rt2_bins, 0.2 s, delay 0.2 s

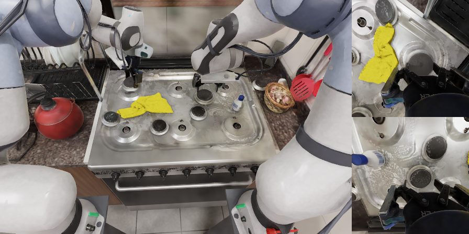R 536 -203 47, 0 -1 -100, 0 100 -1, 88. L 614 166 42, -13 16 -98, 82 57 -1, 79. Camera -107 2 719, 59 -5 -80, -6 -100 3

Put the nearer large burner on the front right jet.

0 128 128 128 128 128 128 0 128 128 128 128 128 128 144
